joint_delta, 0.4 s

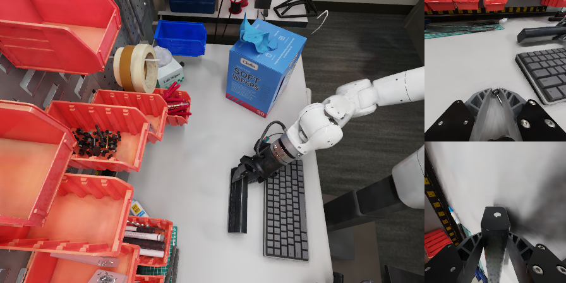R joints -48 -78 47 -96 126 -37 -70, 563 66 28, 62 34 -71, -75 -2 -66, 32. L joints 150 -38 -136 -131 -63 35 -2, 389 342 12, 76 -17 -63, -21 -98 1, 13. Camera 623 288 731, 5 -45 -89, -99 -11 0

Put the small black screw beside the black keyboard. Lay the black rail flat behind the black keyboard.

R501499500500500500500512 L501500497495501504505522
